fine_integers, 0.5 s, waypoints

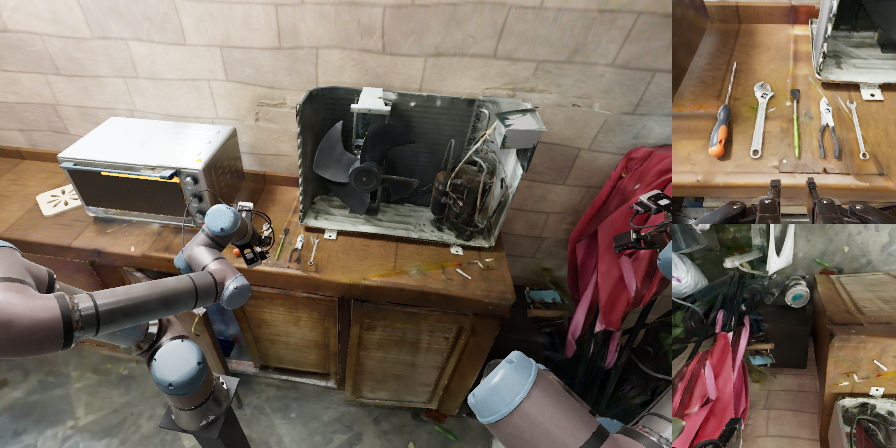R 371 -535 422, 49 -1 -87, -1 100 -2, 88. L 429 438 189, 53 2 -85, 4 -100 0, 23. Camera -341 33 1069, 71 14 -69, 19 -98 0
37106,-53481,42213,-253,26248,-249,8750,42894,43842,18876,-30051,-601,-8644,2300

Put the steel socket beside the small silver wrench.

37106,-53481,42214,-253,26247,-249,8760,41623,45072,19821,-30058,-595,-8621,2288
